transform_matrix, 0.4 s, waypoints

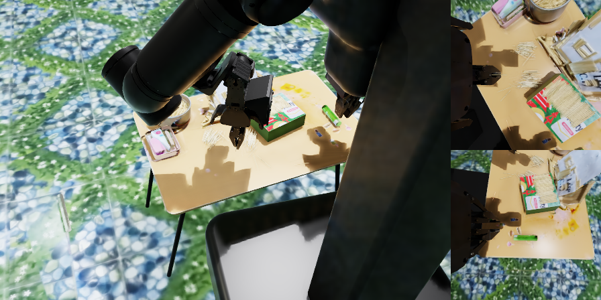R 248 -159 95, 9 18 -98, 2 -98 -17, 14. L 269 140 67, 0 0 -100, -52 -86 0, 1. Camera -457 447 835, 66 -25 -71, -36 -93 0
right matrix: 0.996 0.018 0.086 0.248 0.002 -0.984 0.175 -0.159 0.087 -0.175 -0.981 0.095; gripper: 0.014
left matrix: 0.855 -0.518 0.001 0.269 -0.518 -0.855 -0.002 0.140 0.002 0.001 -1.000 0.067; gripper: 0.001

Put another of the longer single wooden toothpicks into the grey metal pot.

right matrix: 0.996 0.017 0.085 0.248 0.002 -0.985 0.175 -0.158 0.087 -0.174 -0.981 0.095; gripper: 0.013
left matrix: 0.838 -0.521 0.161 0.404 -0.512 -0.853 -0.099 0.207 0.189 0.001 -0.982 0.083; gripper: 0.000
